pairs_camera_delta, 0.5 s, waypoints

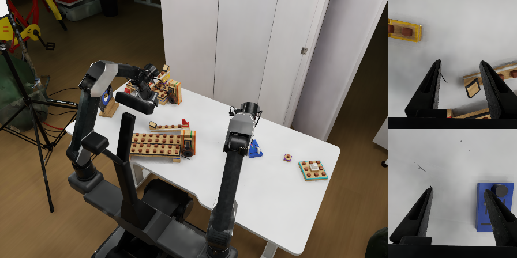R 194 35 1365, -8 26 96, 98 -14 12, 67. L -209 -126 1480, 19 45 87, 93 21 -31, 54. Camera 1042, 0 -72 -69

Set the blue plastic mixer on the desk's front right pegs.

R: position x=+58 y=-10 z=-13 rotation rx=+8.2 ry=+19.6 rz=+19.6 grip=+1 | L: position x=-113 y=-62 z=+74 rotation rx=-1.8 ry=-27.2 rz=-23.1
